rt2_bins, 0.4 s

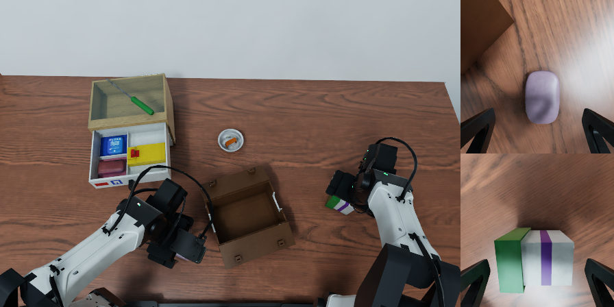R 304 -347 80, 27 -7 -96, -47 -88 -7, 90. L 169 102 64, -6 -24 -97, -93 37 -3, 79. Camera 18 -35 879, 46 1 -89, 2 -100 -1

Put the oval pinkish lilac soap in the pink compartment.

0 130 128 118 129 128 128 0 128 128 114 129 129 128 30
